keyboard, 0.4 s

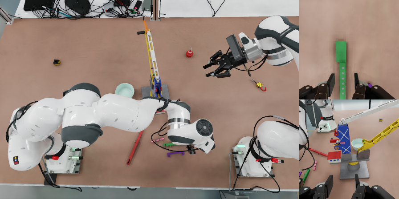R 259 757 455, -81 58 -13, -12 5 99, 45. L 187 1031 151, -1 100 -3, 9 -3 -100, 40. Camera 1060, -2 93 38, 100 3 0

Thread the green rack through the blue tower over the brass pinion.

L> f9
